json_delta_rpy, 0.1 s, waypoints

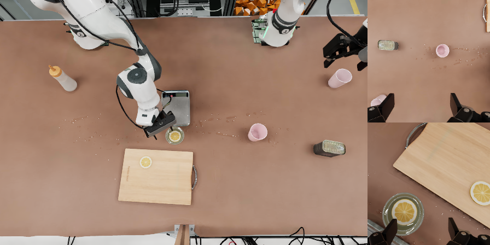R 582 -86 88, 34 17 -93, 51 -86 2, 78. L 521 443 537, 3 0 -100, -14 -99 0, 84. Camera 853 25 1063, -32 -2 -95, 0 100 -2

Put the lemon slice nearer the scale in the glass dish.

{"right": {"position": {"x": 72.5, "y": -56.3, "z": -4.9}, "rotation": {"roll": -2.9, "pitch": 6.9, "yaw": 0.8}}, "left": {"position": {"x": 0.0, "y": 0.0, "z": 0.1}}}
